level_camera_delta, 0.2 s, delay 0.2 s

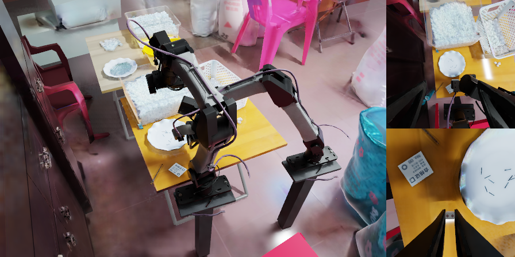R -14 945 813, -31 95 -7, -35 -4 94, 15. L -97 672 845, -16 88 45, 95 1 31, 90. Camera 991, 0 72 69, 100 1 0

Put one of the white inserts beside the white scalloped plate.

R505528487496497496497 L500500500
